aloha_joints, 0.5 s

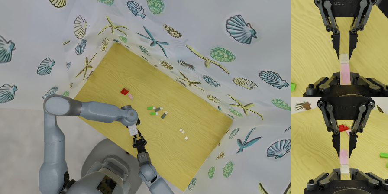R joints -25 37 -50 125 54 -22 22, 368 34 78, 50 64 -58, 79 -62 0, 18. L joints -41 -57 90 -101 -24 19 59, 391 63 85, -11 -13 -99, -77 64 0, 19. Camera 468 23 1451, 9 6 -99, 56 -83 0
[-0.712, -0.995, 1.564, -1.768, -0.427, 0.333, 1.035, 0.18, -0.438, 0.641, -0.871, 2.174, 0.951, -0.381, 0.392, 0.17]

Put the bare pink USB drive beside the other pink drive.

[-0.715, -0.991, 1.569, -1.760, -0.426, 0.320, 1.038, 0.00, -0.456, 0.599, -0.882, 2.191, 0.931, -0.350, 0.384, 0.00]
